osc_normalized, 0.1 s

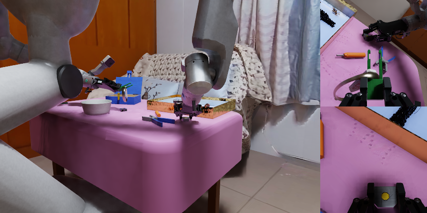R 197 -385 19, 76 30 -57, 36 -93 0, 26. L 276 -78 103, -17 -98 -10, -84 9 54, 18. Camera -518 -566 180, 92 35 -17, 36 -93 -1

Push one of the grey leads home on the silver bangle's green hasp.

[0.003, 0.001, 0.000, 0.003, -0.003, 0.003, 1.00, 0.000, 0.000, 0.000, 0.000, 0.000, 0.000, 1.00]
